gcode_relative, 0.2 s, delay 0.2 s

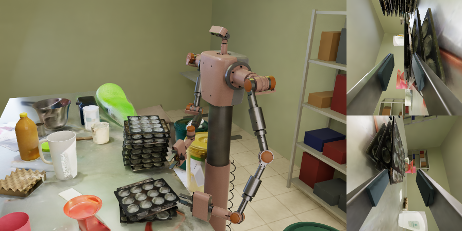R 411 167 146, 74 66 -16, 19 3 98, 45. L 448 439 91, 63 -78 2, 0 -2 -100, 29. Camera 949 1675 1035, -32 -88 -34, -94 35 0

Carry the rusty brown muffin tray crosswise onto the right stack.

T1 G91 G1 X0.3 Y-1.4 Z-0.9 A-0.1 B0.1 C-0.1 S41.8
T2 G91 G1 X-0.2 Y0.4 Z-1.4 A0.1 B0.0 C0.1 S0.0
